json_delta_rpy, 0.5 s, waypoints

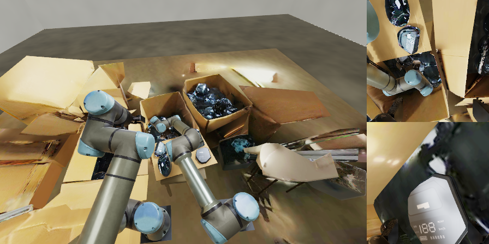R 690 95 130, -20 -54 -82, 28 77 -57, 87. L 377 281 763, 49 -1 -87, 1 100 0, 87. Camera -123 53 1306, 66 -4 -75, -9 -100 -3

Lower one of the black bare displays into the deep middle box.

{"right": {"position": {"x": -9.9, "y": -52.3, "z": 165.8}, "rotation": {"roll": 19.1, "pitch": 0.5, "yaw": 12.3}, "grip": 0.99}, "left": {"grip": 1.00}}
